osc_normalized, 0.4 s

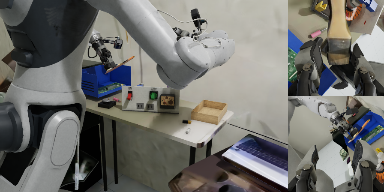R 395 -176 345, 13 99 10, 71 -2 -70, 60. L 372 125 177, 9 -63 -77, -48 -71 52, 45. Camera -517 -756 445, 75 58 -32, 61 -79 0

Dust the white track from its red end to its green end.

[0.000, -0.002, -0.005, 0.000, 0.000, 0.000, 0.00, 0.026, -0.230, 0.172, -0.186, -0.034, -0.116, 1.00]
